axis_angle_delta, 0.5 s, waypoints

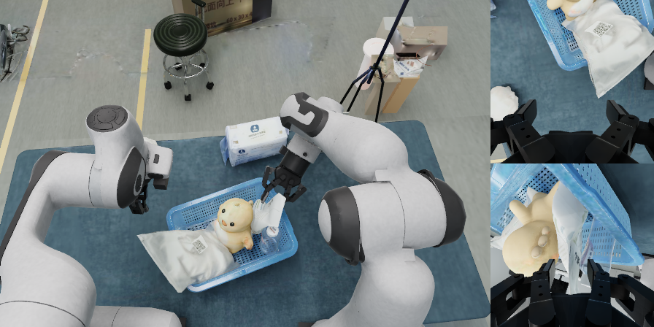R 371 -74 170, -71 47 -53, -35 -88 -31, 40. L 329 254 305, -1 2 -100, -100 2 1, 85. Camera -11 4 1142, 46 1 -89, 4 -100 1

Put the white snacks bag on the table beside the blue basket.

right position: 0.0 0.0 0.0; gripper: 1.4
